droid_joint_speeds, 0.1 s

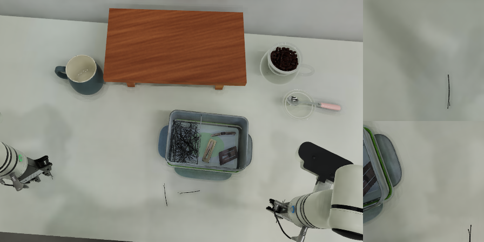R joints 29 77 -145 -122 47 80 100, 167 -234 91, 0 0 -100, -44 -90 0, 1. L joints -54 -60 -3 -94 -84 37 94, 260 308 84, 0 0 -100, 54 -84 0, 18. Camera 149 2 851, 30 -2 -95, -1 -100 2

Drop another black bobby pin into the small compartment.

[0.75, 0.61, 0.21, 0.70, 0.32, 0.26, 0.05, 1.00, 0.17, -0.38, -0.01, 0.71, -0.29, -0.08, 0.57, 0.70]
